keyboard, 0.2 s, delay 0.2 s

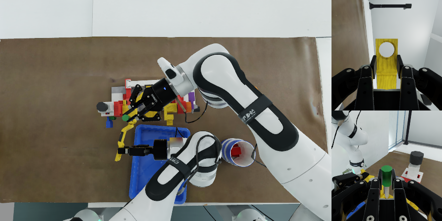R -118 563 48, -83 18 -54, -54 0 84, 19. L -159 663 -66, -100 0 -1, 0 -100 0, 36. Camera 858, 0 99 12, 100 0 0

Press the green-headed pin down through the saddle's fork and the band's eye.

R> f4 w1 x19 L> x36
